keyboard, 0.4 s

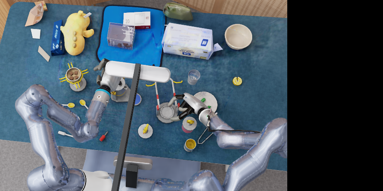R 111 1353 395, -94 29 -20, -9 36 93, 58, tips -19 89 128, -31 141 139, -27 82 75, -44 82 67, -61 88 57. L -164 1324 547, -26 94 23, 65 -1 76, 26, tips 32 94 113, 58 123 134, 54 83 87, 90 89 99, 80 91 59. Camera 1505, 0 95 32, 100 0 0

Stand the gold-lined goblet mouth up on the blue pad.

R> d34 f14 s34 i4 q8 l3 z6 L> a1 f1 s1 z7
